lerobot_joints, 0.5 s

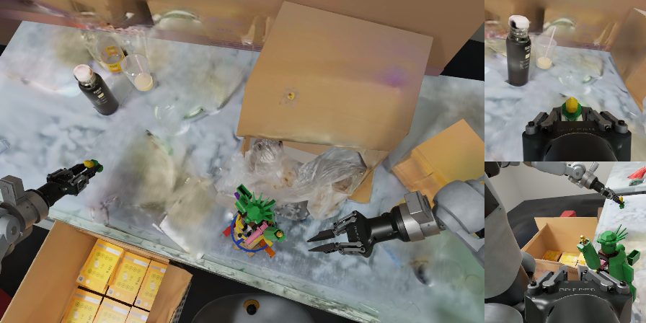R joints 8 1 -52 124 65 -20 -63, 255 -116 343, -12 87 -48, 98 1 -22, 17. L joints -21 6 85 -94 -86 14 25, 508 427 193, 69 -43 -58, -36 -90 24, 32. Camera 151 36 1158, 34 -1 -94, -4 -100 0
{"right_j1.pos": 7.5, "right_j2.pos": 1.3, "right_j3.pos": -51.9, "right_j4.pos": 124.1, "right_j5.pos": 64.9, "right_j6.pos": -19.8, "right_j7.pos": -62.6, "right_grip.pos": 17, "left_j1.pos": -21.5, "left_j2.pos": 5.8, "left_j3.pos": 85.3, "left_j4.pos": -94.1, "left_j5.pos": -85.8, "left_j6.pos": 13.9, "left_j7.pos": 24.9, "left_grip.pos": 31}

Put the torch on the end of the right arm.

{"right_j1.pos": 7.5, "right_j2.pos": 1.3, "right_j3.pos": -51.9, "right_j4.pos": 124.1, "right_j5.pos": 64.9, "right_j6.pos": -19.8, "right_j7.pos": -62.6, "right_grip.pos": 18, "left_j1.pos": -28.2, "left_j2.pos": 8.8, "left_j3.pos": 88.2, "left_j4.pos": -99.5, "left_j5.pos": -79.6, "left_j6.pos": 15.5, "left_j7.pos": 29.9, "left_grip.pos": 0}
